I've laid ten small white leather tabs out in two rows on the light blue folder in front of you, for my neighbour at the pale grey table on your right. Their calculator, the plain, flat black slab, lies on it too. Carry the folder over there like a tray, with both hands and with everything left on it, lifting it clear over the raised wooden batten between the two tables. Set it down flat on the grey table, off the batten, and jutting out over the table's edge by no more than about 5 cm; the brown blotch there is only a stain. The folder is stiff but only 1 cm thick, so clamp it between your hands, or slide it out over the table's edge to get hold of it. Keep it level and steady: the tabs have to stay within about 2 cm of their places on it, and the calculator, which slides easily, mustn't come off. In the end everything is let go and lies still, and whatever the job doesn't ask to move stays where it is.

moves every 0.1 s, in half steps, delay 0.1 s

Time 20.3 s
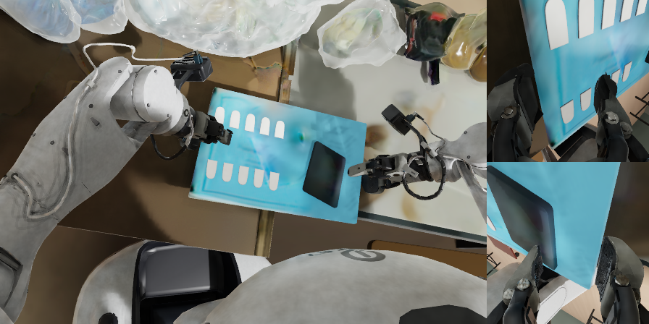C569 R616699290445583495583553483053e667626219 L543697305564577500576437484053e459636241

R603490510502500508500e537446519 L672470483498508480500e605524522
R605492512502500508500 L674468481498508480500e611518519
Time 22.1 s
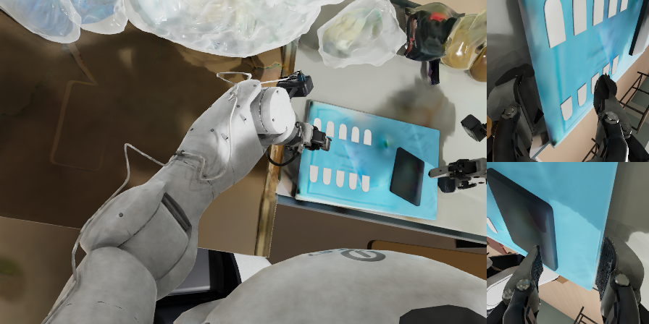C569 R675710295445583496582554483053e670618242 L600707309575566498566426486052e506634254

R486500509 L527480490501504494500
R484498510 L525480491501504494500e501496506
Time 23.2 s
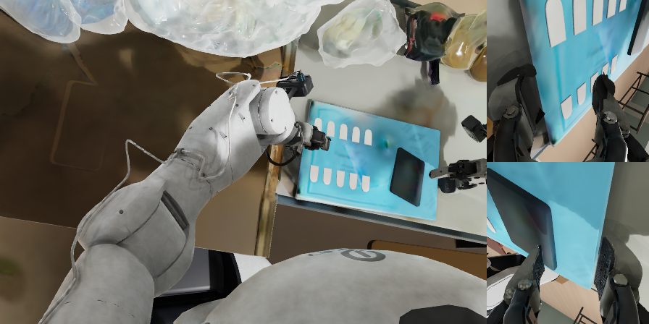C569 R676710295445583496583553482050e670617243 L600707309575566498565425485049e505634255

R511492495 L484496501
R508486498e512480499 L489486498
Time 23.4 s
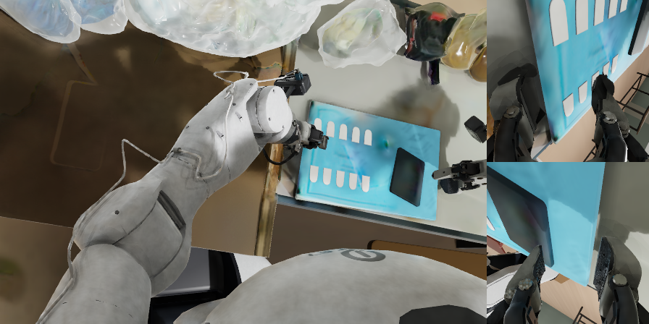C569 R677710294445583496583554482049e670617244 L599707309575566499565426485049e503634255

R508464498e526464486 L493466497
R511448495 L493450497
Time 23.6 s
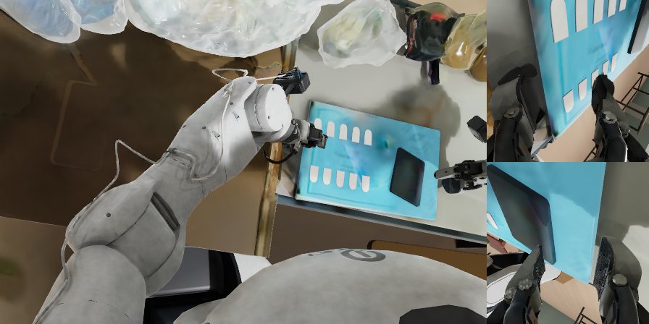C569 R678708294444583496582554482049e671615243 L597705309574567499566426485049e501635254

R512430497500498498523 L494428499500500498523
R511420495500498498523 L490414500500500498523
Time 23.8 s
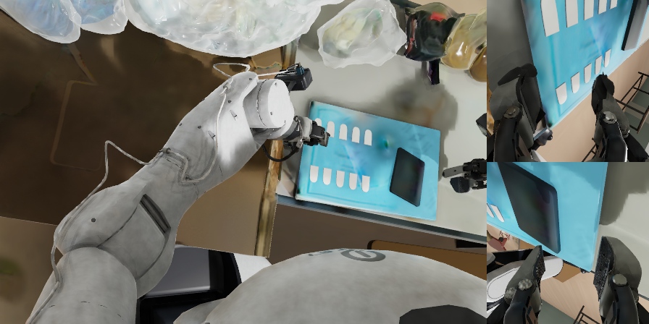C569 R679702294445583496582554482053e674610241 L596700309574567499566426486053e498636254

R516418497500498498540 L486414503502500498540
R517424494500498500533 L484420503502500498533
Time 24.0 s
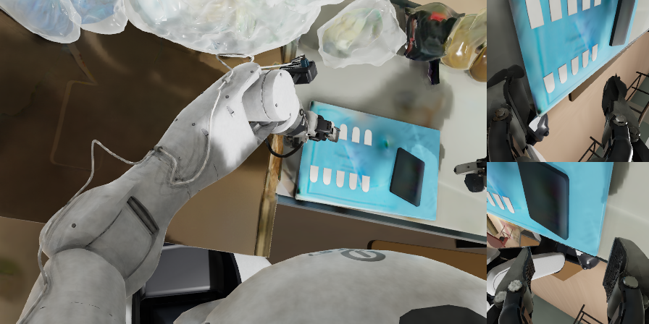C569 R680696294445584496583553482070e677606238 L595693309574567498566426486069e495636254

R514444497500498500539 L486442503502502498539
R511462495500498500524 L491458504502502498524
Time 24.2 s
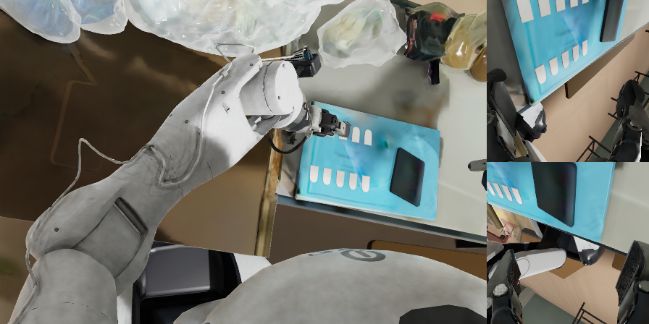C569 R682687293446584496583553482102e679600236 L593684310575567498566426486102e491637254

R502482500500498502512 L494478501500500500512
R500494500 L498490500
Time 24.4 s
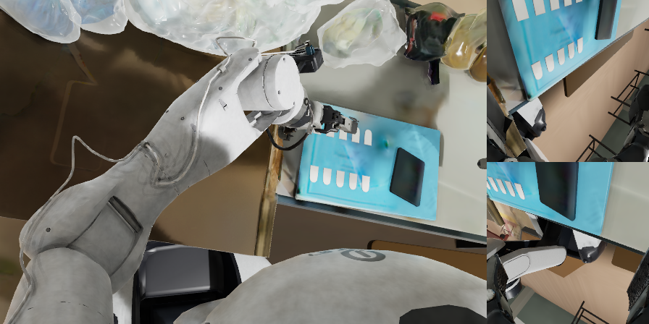C569 R683684293445584495583553482119e680598235 L593681310575566498566426485119e490636254

hold
hold
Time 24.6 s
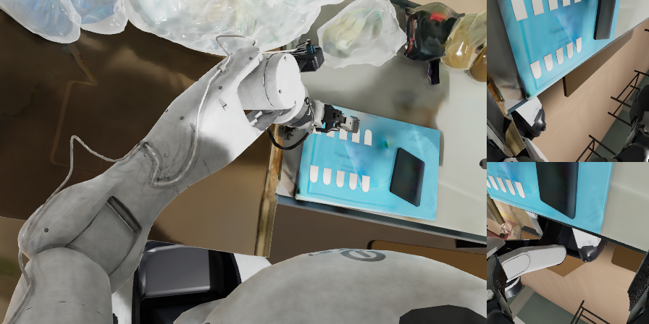C569 R683683293445584495583553482119e680598235 L593680310575566498566426485119e490636254

hold
hold
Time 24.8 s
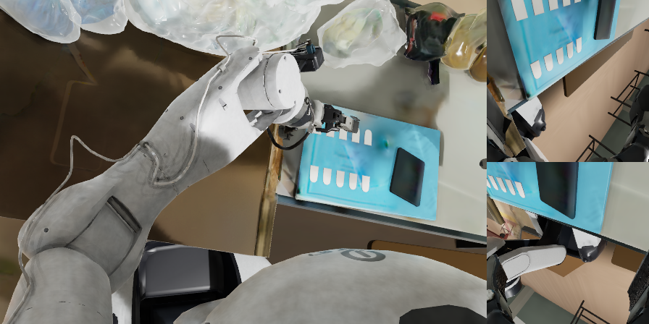C569 R683683293445584495583553482119e680598235 L592680310575566498566426485119e490636254

hold
hold
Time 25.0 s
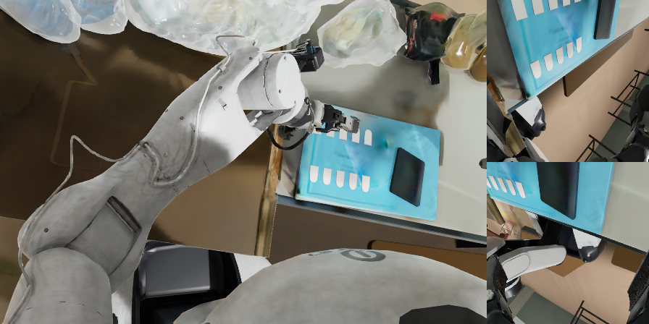C569 R683683293445584495583553483119e680598236 L592680310575566498566426485119e490636254

hold
hold
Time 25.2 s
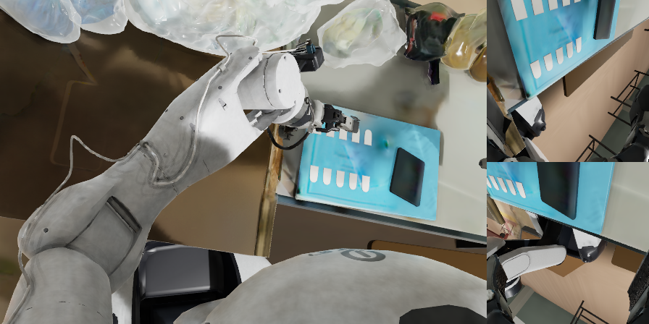C569 R683683293445583495583553483119e680598236 L592680310575566498565426485119e490636254

hold
hold
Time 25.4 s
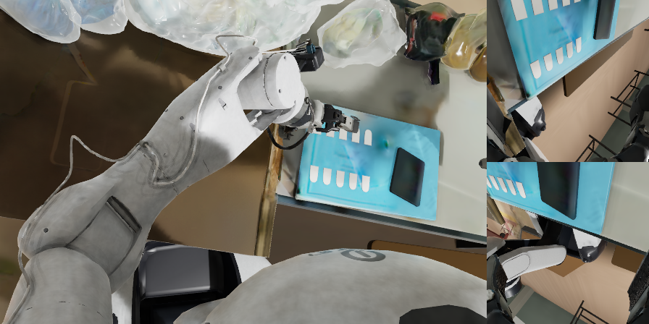C569 R683683293445583495583553483119e680598236 L592680310575566498565426485119e490636254

hold
hold
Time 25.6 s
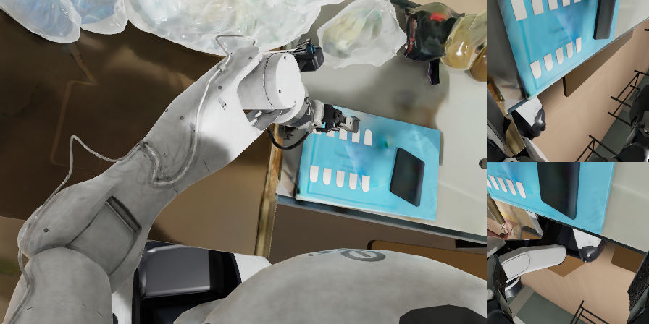C569 R683683293445583495583553483119e680598236 L592680310575566498565426485119e490636254

hold
hold
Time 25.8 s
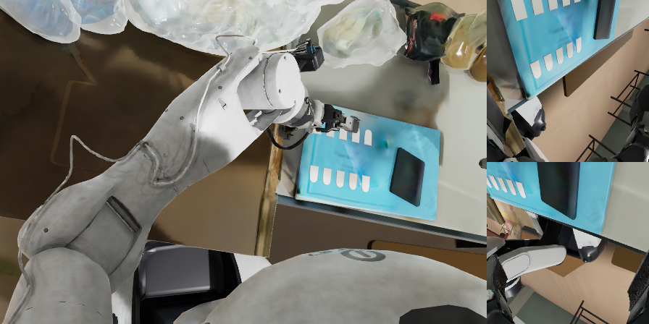C569 R683683293445583495583553483119e680598236 L592680310575566498565426485119e490636254

done
